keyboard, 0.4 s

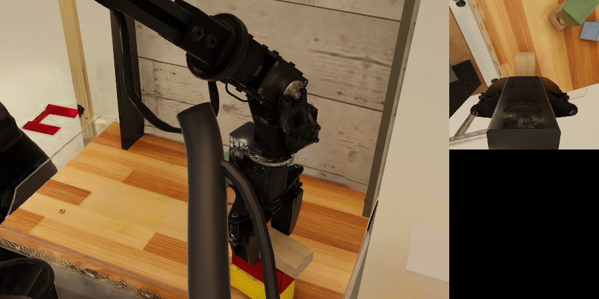R 38 372 371, -2 100 -1, 66 2 75, 44. Camera 453, 0 59 81, 100 0 0

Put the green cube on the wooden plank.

> a19 r50 w61 i1 e22
